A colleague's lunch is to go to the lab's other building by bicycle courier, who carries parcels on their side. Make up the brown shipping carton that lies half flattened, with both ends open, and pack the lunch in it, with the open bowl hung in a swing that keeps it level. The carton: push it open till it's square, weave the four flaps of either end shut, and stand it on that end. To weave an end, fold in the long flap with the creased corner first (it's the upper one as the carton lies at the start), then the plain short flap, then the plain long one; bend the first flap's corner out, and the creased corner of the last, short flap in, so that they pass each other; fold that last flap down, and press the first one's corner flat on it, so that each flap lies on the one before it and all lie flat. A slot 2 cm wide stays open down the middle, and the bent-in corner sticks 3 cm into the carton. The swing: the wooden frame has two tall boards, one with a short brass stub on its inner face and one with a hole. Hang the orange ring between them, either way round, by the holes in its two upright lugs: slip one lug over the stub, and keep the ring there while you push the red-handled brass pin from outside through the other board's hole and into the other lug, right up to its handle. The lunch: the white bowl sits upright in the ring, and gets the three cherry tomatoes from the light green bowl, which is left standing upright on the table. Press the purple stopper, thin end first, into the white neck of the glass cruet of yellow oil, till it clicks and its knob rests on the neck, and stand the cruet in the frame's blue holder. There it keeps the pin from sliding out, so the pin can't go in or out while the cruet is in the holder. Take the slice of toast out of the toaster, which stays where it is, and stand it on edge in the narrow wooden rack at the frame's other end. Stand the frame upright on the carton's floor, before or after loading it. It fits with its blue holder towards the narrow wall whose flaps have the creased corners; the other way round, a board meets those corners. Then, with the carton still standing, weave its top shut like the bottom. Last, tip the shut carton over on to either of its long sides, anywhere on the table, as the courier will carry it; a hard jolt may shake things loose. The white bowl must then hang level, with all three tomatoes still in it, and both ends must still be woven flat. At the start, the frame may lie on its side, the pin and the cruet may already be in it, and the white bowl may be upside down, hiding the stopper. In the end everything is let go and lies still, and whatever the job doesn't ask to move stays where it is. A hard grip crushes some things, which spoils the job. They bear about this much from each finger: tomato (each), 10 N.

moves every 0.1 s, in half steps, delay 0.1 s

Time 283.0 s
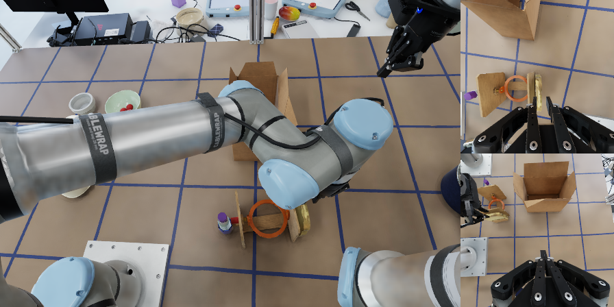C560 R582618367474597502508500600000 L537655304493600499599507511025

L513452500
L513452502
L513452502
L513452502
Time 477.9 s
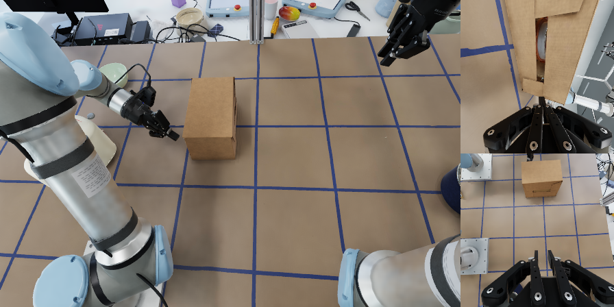C560 R581610372474597502508501600026 L445671364580540456544410499000

L499502490
L499502490499500504500
L497502490
L497504490499500504500
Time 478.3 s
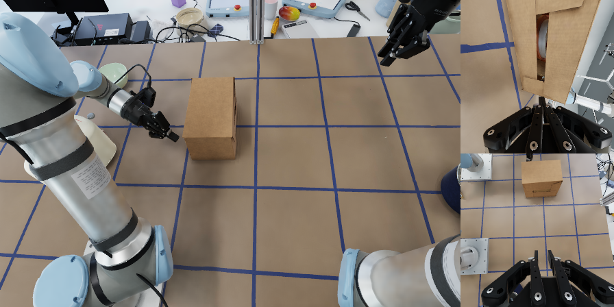C560 R581610372474597502508501600026 L445671363580541456545411499000

L498504492
L498502494
L499502496
hold
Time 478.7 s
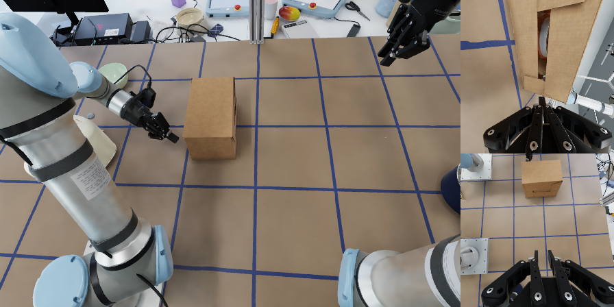C560 R581610372474597502508501600026 L445672362579542456547412499000

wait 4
L511498497
L524498495
L532498495
L534498496
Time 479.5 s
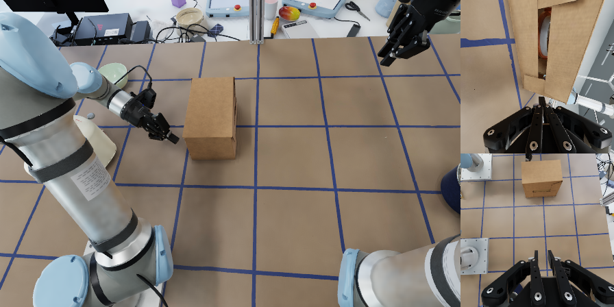C560 R581610372474597502508501600026 L446672361579542456547412499000

L530498497
L527498498
L525498499
L525498499
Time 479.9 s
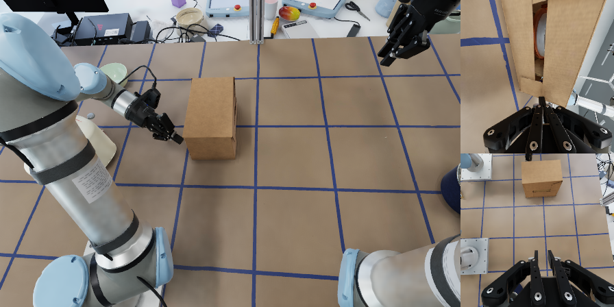C560 R581610372474597502508501600026 L450672361579542456547412499000

L525500499
L506500500
L490500501
L473500502
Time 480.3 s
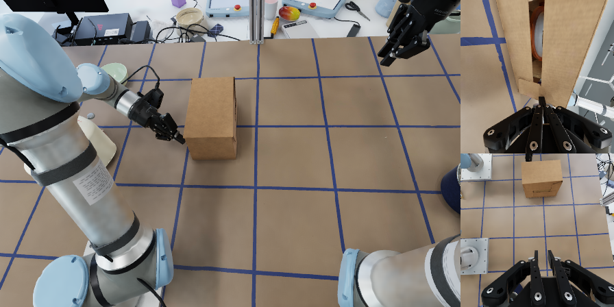C560 R581610372474597502508501600026 L451672361579542456547412499000

L473500502
L466496506502502499514
L466492510500502500507
L462488513500502500507
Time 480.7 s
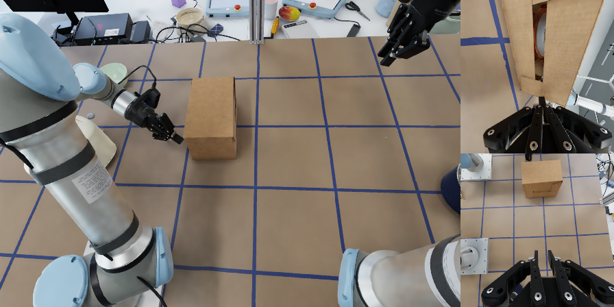C560 R581610372474597502508501600026 L448671361579543456547412499000

L462486513500500500507
L468480518500500500516
L471476521500500500512
L476470526500500500515
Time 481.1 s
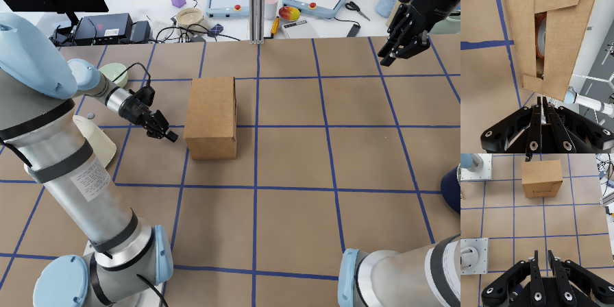C560 R581610372474597502508501600026 L444669363579543456547412499007

L479468527500500500515
L484472524500500500509
L484472524500500500516
L485472525500500500515
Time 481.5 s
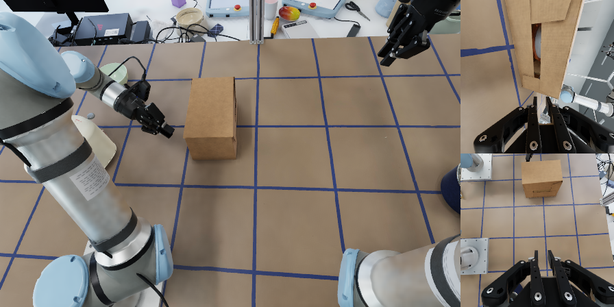C560 R581610372474597502508501600026 L441666366579543456547412499023

L483468526500500500516
L481466529499500498516
L484472524499500498508
L489480518
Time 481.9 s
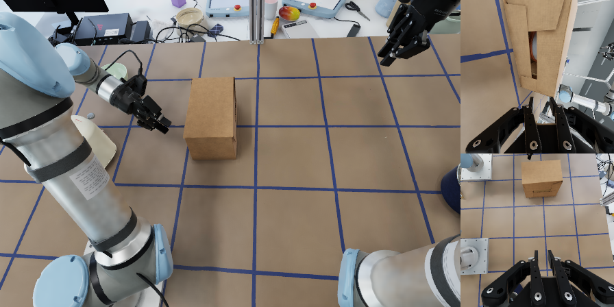C560 R581610372474597502508501600026 L439662369579543456547412499038

L493488511
L496494507
L499498502
hold
